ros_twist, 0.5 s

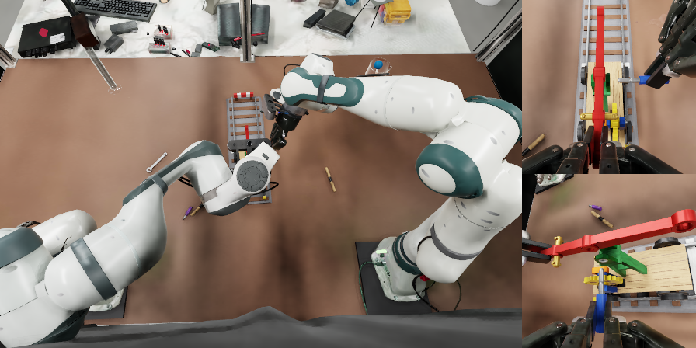R 346 -69 200, -43 41 -80, 89 6 -45, 11. L 260 4 224, 45 3 -89, 5 -100 0, 10. Camera -154 -9 1117, 41 -2 -91, -3 -100 2

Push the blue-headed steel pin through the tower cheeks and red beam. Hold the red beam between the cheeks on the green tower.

right_twist: {linear: {x: 0.000, y: 0.010, z: -0.002}, angular: {x: 0.00, y: 0.00, z: -0.01}}
right_gripper: {position: 0.000}
left_twist: {linear: {x: 0.001, y: 0.000, z: -0.032}, angular: {x: 0.01, y: -0.01, z: 0.02}}
left_gripper: {position: 0.000}
